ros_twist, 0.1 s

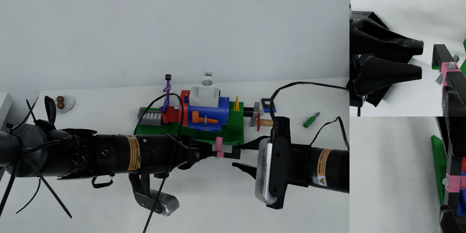R 297 -76 120, 53 69 -49, 78 -15 61, 23. L 304 -7 131, 35 -81 -46, 56 58 -59, 14. Camera -12 20 547, 69 4 -72, 0 -100 -5

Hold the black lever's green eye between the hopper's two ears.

right_twist: {linear: {x: -0.002, y: 0.003, z: 0.007}, angular: {x: 0.00, y: 0.00, z: 0.00}}
right_gripper: {position: 0.024}
left_twist: {linear: {x: 0.004, y: -0.002, z: 0.010}, angular: {x: 0.00, y: 0.00, z: 0.00}}
left_gripper: {position: 0.000}
